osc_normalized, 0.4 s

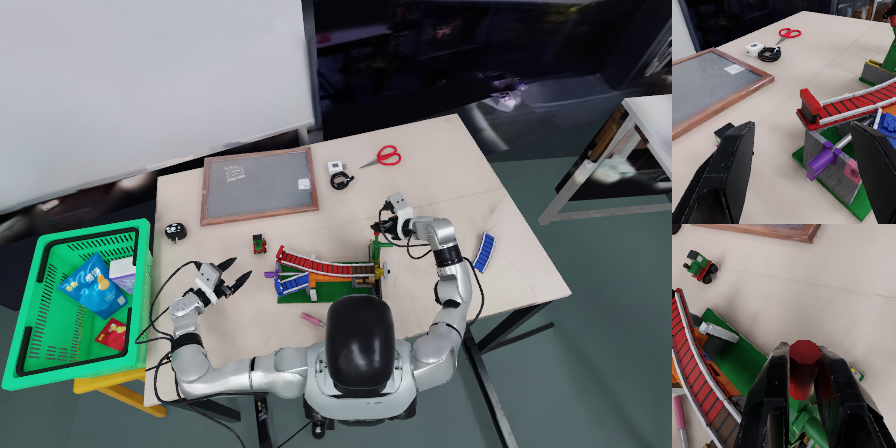R 396 -61 153, 40 68 -61, 57 -71 -41, 15. L 268 296 175, 74 -65 -18, -66 -75 1, 53. Camera -153 31 1095, 51 2 -86, -1 -100 -2

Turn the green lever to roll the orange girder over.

[0.003, -0.001, -0.001, -0.002, 0.006, -0.004, 0.75, 0.000, 0.000, 0.000, 0.000, 0.000, 0.000, -0.30]
